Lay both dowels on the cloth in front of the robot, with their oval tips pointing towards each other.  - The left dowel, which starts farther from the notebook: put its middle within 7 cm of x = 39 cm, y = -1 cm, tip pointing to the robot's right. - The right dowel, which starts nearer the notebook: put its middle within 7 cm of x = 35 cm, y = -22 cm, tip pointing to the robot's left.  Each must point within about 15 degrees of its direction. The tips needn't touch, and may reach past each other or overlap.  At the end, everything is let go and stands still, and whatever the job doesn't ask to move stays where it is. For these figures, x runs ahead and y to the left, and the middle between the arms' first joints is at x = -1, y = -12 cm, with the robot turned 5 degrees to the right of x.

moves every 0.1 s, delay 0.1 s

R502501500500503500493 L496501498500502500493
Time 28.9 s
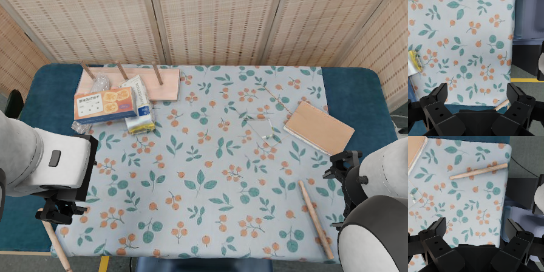C566 R564619269500600500499500400085e560533151 L441617275502600501497501400085e435533156

R503502500500506500493 L491502496500504501493
R510507499500518500486 L475507487500512501487
R516512498500528500493 L459512479500518501493
R522524496500536500486 L445524470500524501486
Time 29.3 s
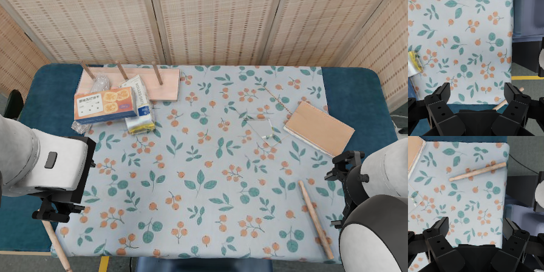C566 R564619269500600500494500400078e560533151 L440617275502600501494501400078e435533156

R524536495500541500493 L439534463500526501492
R524552494500543501486 L438548460501528501486
R522563494500544501493 L441558461502529501493
R522573494499544501486 L443569463502529501487
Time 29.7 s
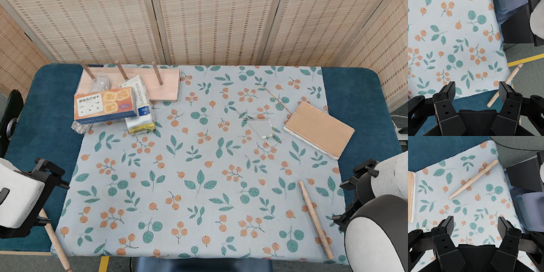C566 R573626268501600501452502412061e555532153 L419626266501600499466499406060e433535151

R522579494498544502492 L445575464501529500493
R522582495498544502493 L445578465501529500494
R522584495498544502500 L444581466500529500500
R519584495498540502500 L448582470498526500500
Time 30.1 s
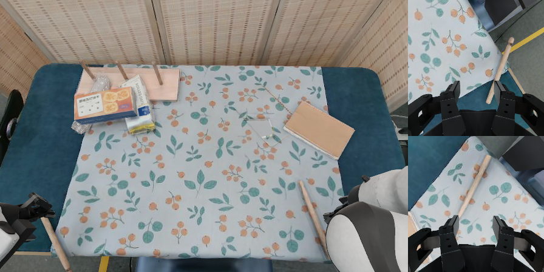C566 R579644267502600502422503437050e552529162 L404644257500600502443502418050e432537149

R516584495498536503500 L453584473496523501500
R510568496498525503500 L465569479495516502500
R505552497497517503500 L475555484494511502500e474478586
R501532499498510502500 L485535490494508503500
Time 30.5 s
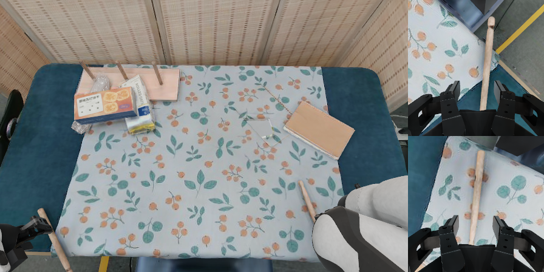C566 R585666265502600502405502469050e557524184 L390665250502600506426505433050e427530165

R499516502499506501500 L491519496495506502500
R499506504500503501500 L493508500497504502500
R500502503 L494503500498503501500
R500502502 L495502499
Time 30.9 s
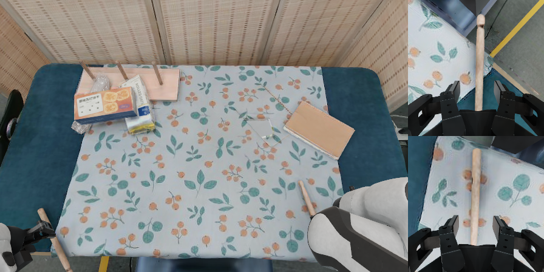C566 R586673265500600500403500475050e561524194 L388673248501600501423501436050e424526178

R500502501 L496503498
R500503501 L498503498
R500503501 L498503499
R499503501 L499503499
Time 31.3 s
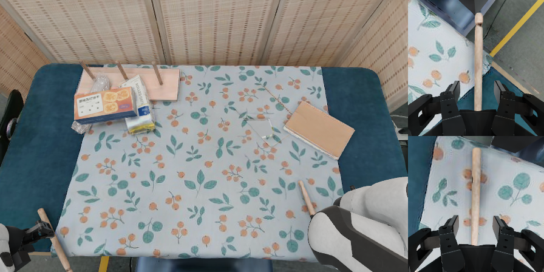C566 R586673265500600501403500476050e561524194 L387673248501600501422501437050e423527178

R499503501 L499502499
R499502501 L499501499
hold
hold
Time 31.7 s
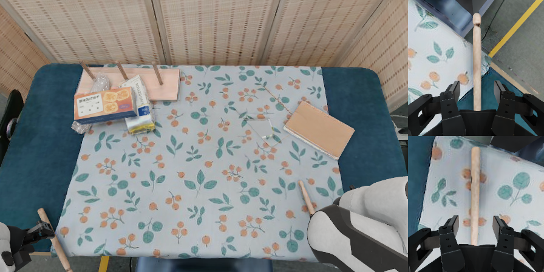C566 R585674265500600500403500477050e562524195 L387674248500600500421500438050e423526180

hold
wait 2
R500504500 L500505500
R501509500 L500510500
R501519500 L501519500
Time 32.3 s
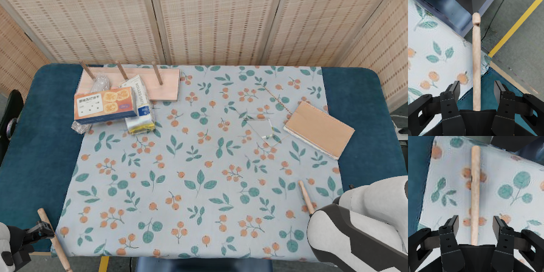C566 R585674266500600501403500477050e562525196 L386674248500600500422500438050e423526181

R501525499 L502526499
R500524498 L503525498
R500523498 L503525496
R501519499 L502522496
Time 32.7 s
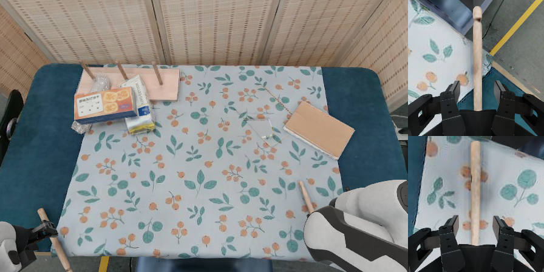C566 R586679266499600501402500478050e565525201 L386678249500600501421501438050e421526189

R502516501 L501519497
R502512501 L501515497
R502510501 L501513496
R502510500 L502512496
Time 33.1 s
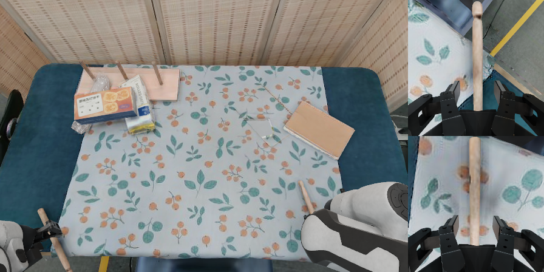C566 R585684265499600501402499478050e569527208 L386683249500600501421501438050e421526201

R502510500 L502512495
R503508500 L502510495
R504507500 L502510495
R504507500 L500509496
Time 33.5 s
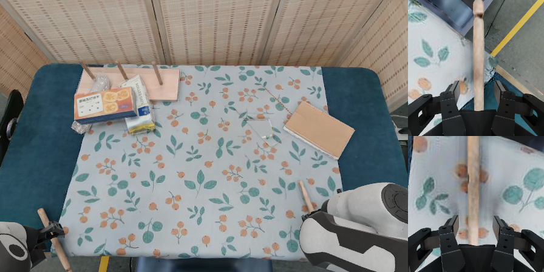C566 R585687266499600501402499478050e570528211 L387686249501600502421502438050e425527211

R504505500 L498506497
R503503499 L498504497
R503501499 L498502497
R503500499 L500501498
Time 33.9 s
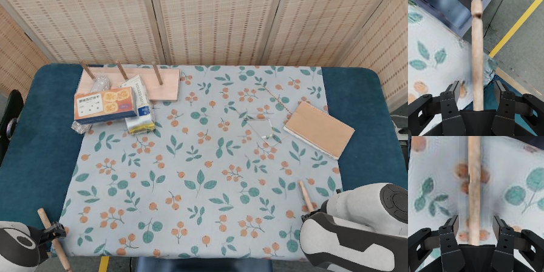C566 R585688266499600500402499478050e572529213 L387688248500600500421500439050e427528216

R503500500 L501501498
R503500500 L501501498
R502500500
hold
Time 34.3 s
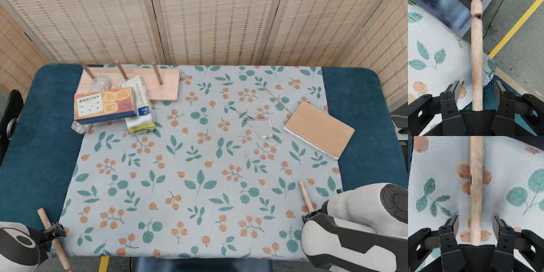C566 R586689266499600500403499478050e572529214 L387688248500600500421500438050e427528216

hold
R498500500
R498500500
hold
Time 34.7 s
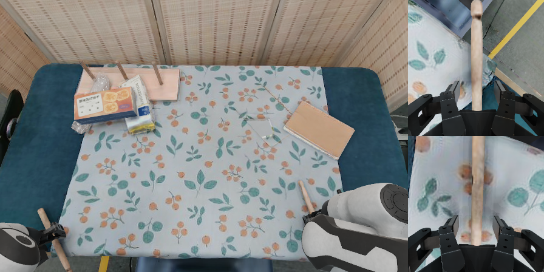C566 R586689265500600500403500477050e572529214 L387688248500600500422500438050e427528216

hold
hold
hold
R500500500500500500460 L500500500500500500460
R500500500500500500460 L500500501500500500460
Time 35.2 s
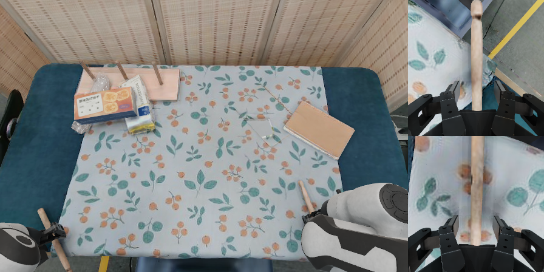C566 R586689266500600500403500477050e572529214 L387688247500600500422500438049e427528216

R500500500500500500460 L500500501500500500460
R500500500500500500466 L500500501500500500466
R500500500500500500482 L500500501500500500481
R500500500500500500484 L500500500500500500485
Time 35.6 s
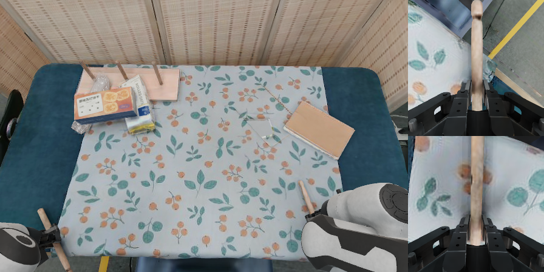C566 R586689266500600500403500477016e572529214 L387688248500600500422500438016e427528216

R500500500500500500484 L500500500500500500485
R500500500500500500484 L500500500500500500485
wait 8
R500494500 L500494500
R500488500 L500488500
R498473500 L504473501
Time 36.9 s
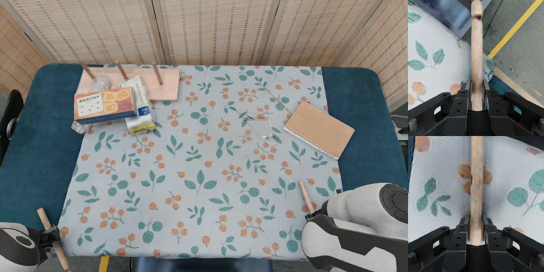C566 R586689266500600500403500477016e572529213 L385688247499600499421499439016e426528215

R496458500500499500490 L513459503502497498490e480490385
R483451503500491499490 L535453514504492497490e487491375
R470449505500483499490 L550446523506486498490e495494373
R453460507501472499490 L566449535507478500490e503496394
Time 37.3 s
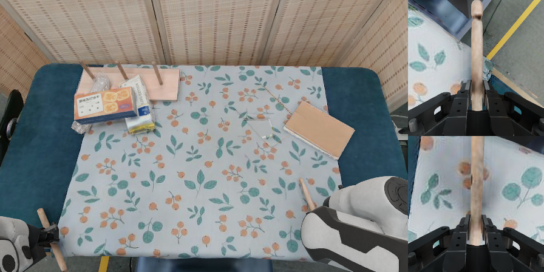C566 R584682267499600499403499474016e567527207 L388685248500600493421496438016e423527206

R442473507501465500490 L579458543508473502490e509498426
R437484506500460500490 L590473543507472501490
R437492504499458501490 L592488538504472501490
R439494505499458501490 L590497534502471500490
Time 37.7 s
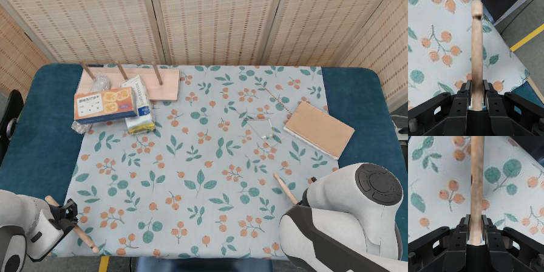C566 R567675272501600501418501443016e560525198 L408674261499600499440499420016e425525189

R440494508499458501490 L585500534501471499490
R440495510498458501490 L580502537501471500490
R439497511498458501490 L576502541501471501490
R440501512497458501490 L573505543501471501490
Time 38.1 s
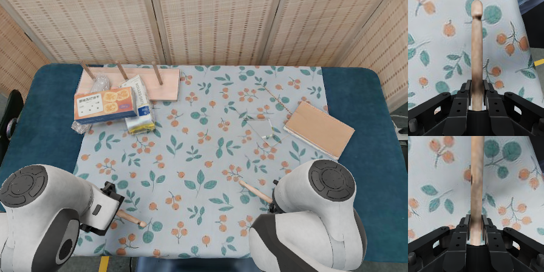C566 R549673275501600502450503414016e557525199 L435672271501600499466500406016e430525195

R441505513497458501490 L573508544501471502490
R449512511497463500490 L562515540501475502490
R457518510496467500490 L553520535501478501490
R471522507497477500490 L534524526501484501490
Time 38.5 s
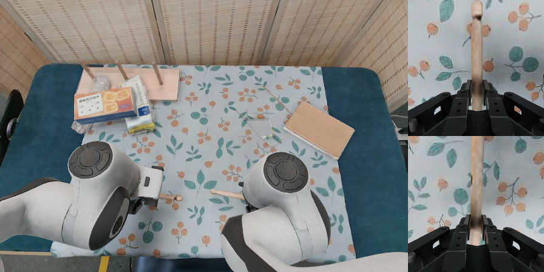C566 R532674278500600503487503401016e555526205 L457674281500600499492499400016e439526208

R482524505497485501490 L518525519501489501490
R491523504498491501490 L506522513501493501490
R496521502499495501490 L501518509502495500490
R500517503 L500513507503496500490
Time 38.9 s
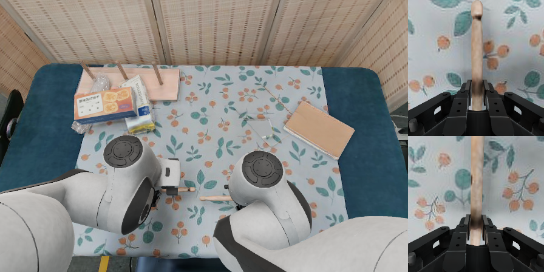C566 R526680279500600500502500400016e555529214 L464681285500600498501498400016e446529219

R500514503 L500510506503498500490
R500511503 L500507506503499499490
R499509503 L500505507503499499490
R498506503 L500503508503499499490
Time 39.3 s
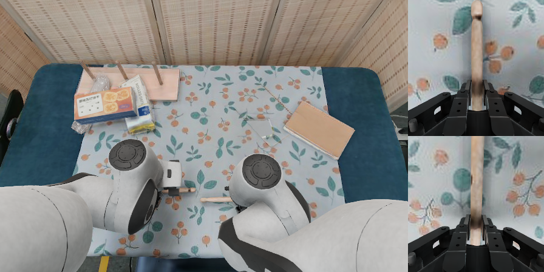C566 R526686279500600500504500400016e556531220 L464686285499600497504497400016e449531224

R498504502 L499502508
R498502503 L498500508
R499500503 L497498508
R499499503 L497496508
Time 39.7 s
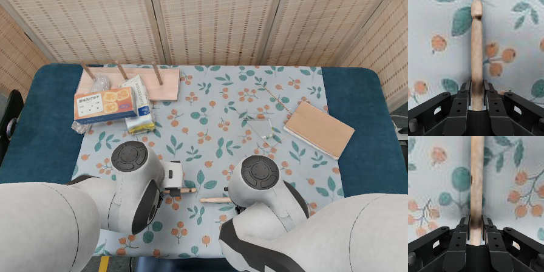C566 R526688279499600500504500400016e556532223 L464688285499600497504497400016e451532225

R500498503 L497496508503500500490
R500498503 L498496506
R500498502 L499497503
L499498501
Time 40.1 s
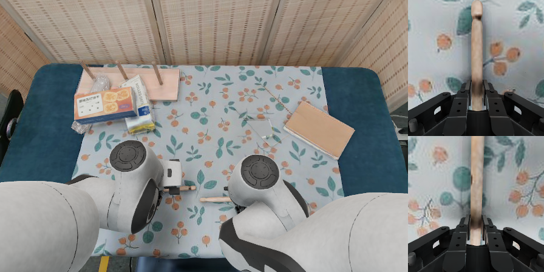C566 R526688280499600500504500400016e556533223 L464688287500600499505499400016e450532225

L499498500
L499498500
L499498500
L499498500
L499498500
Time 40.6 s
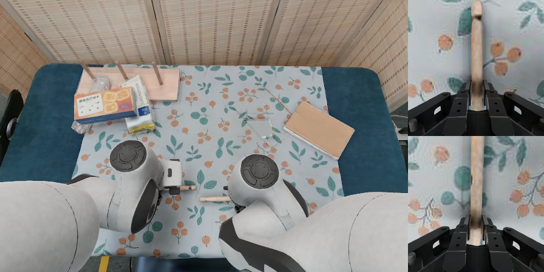C566 R526687280499600500504500400016e556533223 L464688287500600500504500400016e450532225

L499498500
L499498499
hold
L501498499
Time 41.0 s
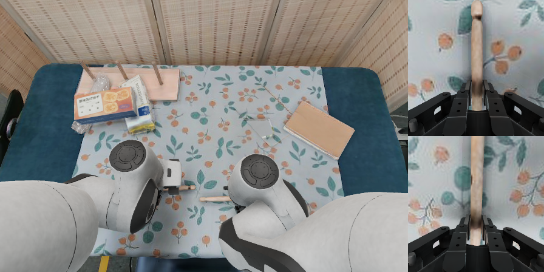C566 R526687280499600500504500400016e556533223 L464688288499600500503500400016e450532226

L501498499
L501498499
L501499498
L501499498
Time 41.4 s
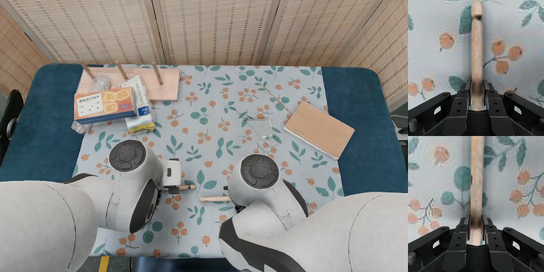C566 R526687280499600500504500400016e556533223 L464687288499600500504500400016e450532225

L501500498
L500500497
L500500497
R500499500500500500534 L500501498500500500535
R500500501500500500534 L499502499500500500535
R500496501500500500534 L499498499500500500535
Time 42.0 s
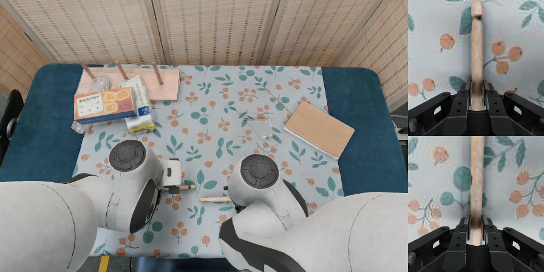C566 R526688280500600500504500400020e556532223 L464687288499600500504500400020e450532225

R500492501500500500525 L499494499500500500525
R500477501500500500512 L499478500500500500513
R499462500 L499464499
R499448499 L500450499
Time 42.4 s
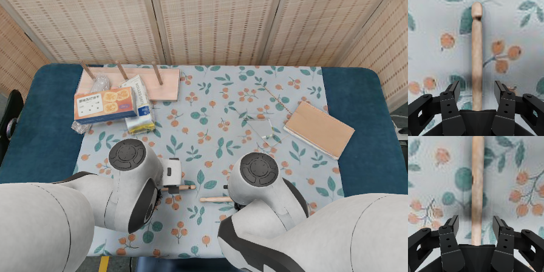C566 R526687280500600500504500400050e556532222 L464686288499600500504500400050e450532224

R501439499 L500441498
R504444498 L500446497
R505454497 L500455496
R505473495 L499474496
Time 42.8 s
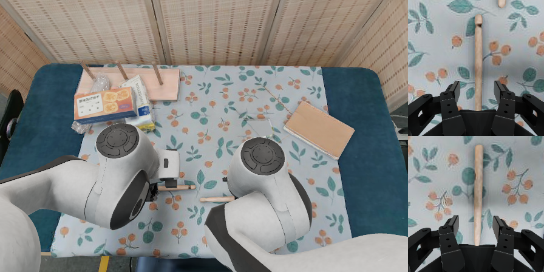C566 R525670281500600500504500400050e554527205 L464670289499600500504500400050e442526210

R503489494 L499489496
R502500493 L498500498
R501505492 L498504499
R501505492 L498504500
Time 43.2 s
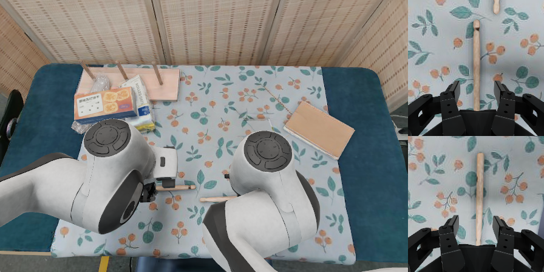C566 R525664282501600501504501400050e554525198 L464664288500600501504501400050e438525203

R500504493 L498504501
R501503495 L498503502
R501502498 L498503502
L499503502
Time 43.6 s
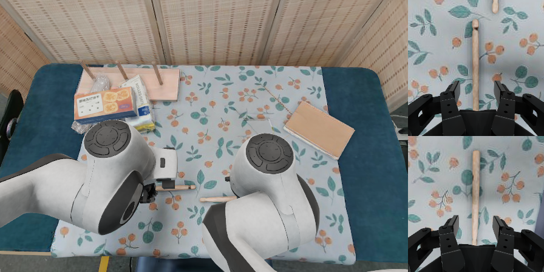C566 R525665280500600499504499400050e554525198 L464664287500600500504500400050e438525203

R501499502 L499503502
R501499502 L499503502
L499502503
L499501503
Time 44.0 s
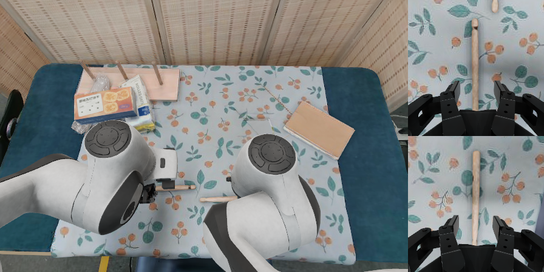C566 R526665280499600500504500400050e554525198 L464665287500600500504500400050e438525204

L500500504
L500500504
L501499503
L501499503
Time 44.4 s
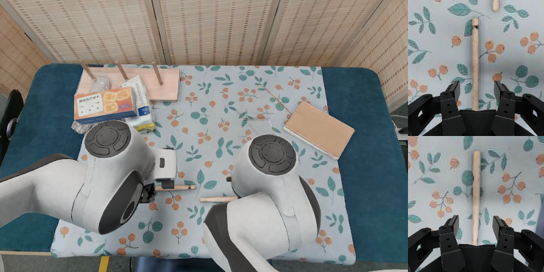C566 R526665280499600500504500400050e554525197 L463665287500600500504500400050e438525204

L501499502
hold
hold
hold
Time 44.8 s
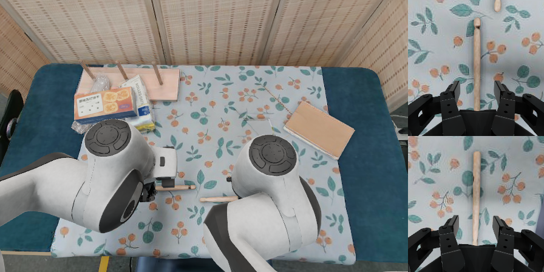C566 R526665280500600500504500400050e554525197 L463665288500600500504501400050e438525204

hold
hold
hold
hold
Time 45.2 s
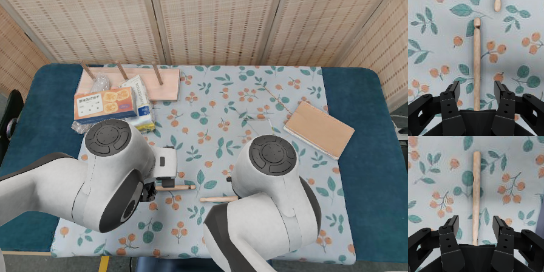C566 R526665280500600500504500400050e554525197 L463665288499600500504500400050e438525204

hold
hold
hold
hold
